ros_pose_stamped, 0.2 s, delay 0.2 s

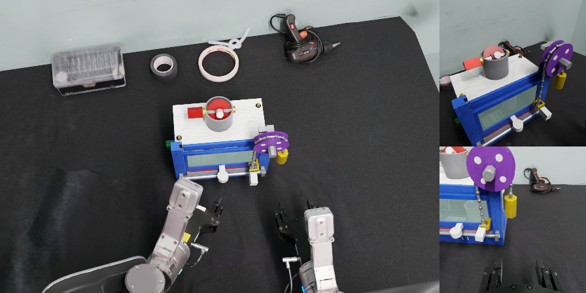R 396 -130 107, 94 1 -34, 0 -100 -1, 46. L 435 42 114, 76 -48 -45, -54 -84 0, 28. Camera 88 58 1110, 41 -6 -91, -14 -99 0
right_pose: {position: {x: 0.3955, y: -0.1298, z: 0.1073}, orientation: {x: -0.818, y: 0.002, z: -0.575, w: 0.006}}
right_gripper: {position: 0.0462}
left_pose: {position: {x: 0.4349, y: 0.0420, z: 0.1141}, orientation: {x: 0.817, y: -0.236, z: 0.505, w: 0.148}}
left_gripper: {position: 0.0285}

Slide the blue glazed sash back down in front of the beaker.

right_pose: {position: {x: 0.3954, y: -0.1299, z: 0.1071}, orientation: {x: -0.818, y: 0.002, z: -0.575, w: 0.006}}
right_gripper: {position: 0.0464}
left_pose: {position: {x: 0.4305, y: 0.0484, z: 0.1228}, orientation: {x: 0.814, y: -0.235, z: 0.510, w: 0.148}}
left_gripper: {position: 0.0300}
